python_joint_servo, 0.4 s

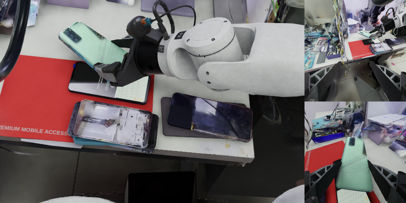R joints -24 -72 -12 -79 77 14 -11, 498 158 59, 46 66 -60, 81 -58 -3, 75. L joints 123 -79 -153 -120 2 29 -83, 255 407 154, 74 -31 -59, -38 -92 1, 82. Camera -6 185 711, 51 -14 -85, -9 -99 12
right.servo_j([-0.421, -1.259, -0.205, -1.378, 1.350, 0.247, -0.200])
right.gripper.move(0.075)
left.servo_j([2.146, -1.385, -2.674, -2.092, 0.039, 0.506, -1.451])
left.gripper.move(0.082)

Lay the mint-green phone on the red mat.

right.servo_j([-0.449, -1.609, -0.221, -1.185, 1.641, 0.242, -0.605])
right.gripper.move(0.034)
